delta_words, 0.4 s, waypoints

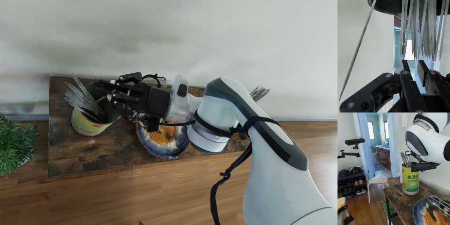R 82 477 189, -96 20 17, -17 -1 -98, 19. Camera 769, 47 84 27, 87 -49 0

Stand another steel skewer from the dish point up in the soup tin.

R right 12 up 1 near 10 tipaway 0 close 1
